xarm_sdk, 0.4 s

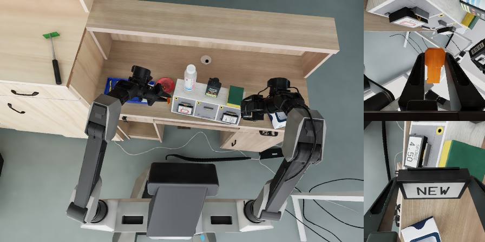R 399 -298 193, 25 43 -87, 96 3 29, 76. L 467 44 157, 9 -76 -64, 33 -58 74, 21. Camera 54 -10 1018, 33 -1 -94, 0 -100 1
right.set_servo_cartesian([398.6, -297.5, 193.2, 161.4, -23.6, 99.3])
right.set_gripper_position(613)
left.set_servo_cartesian([467.5, 43.8, 157.2, 130.8, 11.5, 16.7])
left.set_gripper_position(172)

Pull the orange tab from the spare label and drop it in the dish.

right.set_servo_cartesian([407.9, -348.0, 174.2, 165.7, -15.4, 96.6])
right.set_gripper_position(282)
left.set_servo_cartesian([476.8, 45.0, 148.3, 133.5, 3.5, 15.6])
left.set_gripper_position(0)
